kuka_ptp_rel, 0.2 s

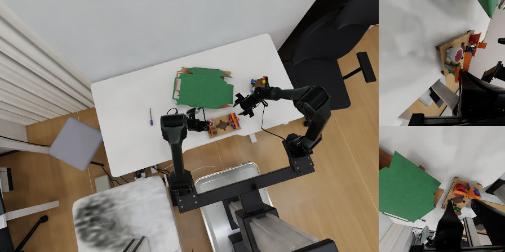R joints 25 114 -51 41 26 61, 280 -108 125, 3 30 -95, -95 -28 -12, 46. L joints -13 132 -51 -74 45 69, 235 88 86, -24 -66 -71, -12 -70 70, 0. Camera 42 257 1255, 20 -6 -98, -29 -96 0

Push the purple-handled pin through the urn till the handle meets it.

R: PTP_REL {A1 -2.69, A2 -1.62, A3 0.94, A4 -4.12, A5 -0.40, A6 -6.32}
R: GRIP(45.3)
L: PTP_REL {A1 -5.23, A2 -2.83, A3 -1.49, A4 8.87, A5 -5.59, A6 -15.61}
